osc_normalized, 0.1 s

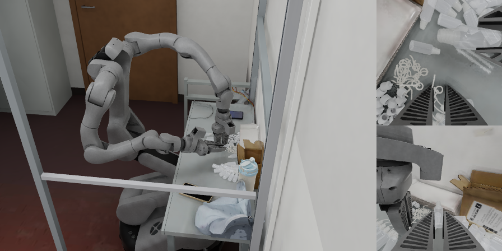R 534 -80 100, 81 47 -37, 51 -86 2, 17. L 525 18 18, 0 -1 -100, -83 -56 0, 24. Camera 518 -1548 1231, -9 82 -56, 99 11 0

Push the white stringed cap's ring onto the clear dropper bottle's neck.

[0.000, 0.000, 0.000, 0.000, 0.000, 0.000, 0.93, -0.001, 0.001, -0.006, 0.000, 0.000, 0.000, 0.60]
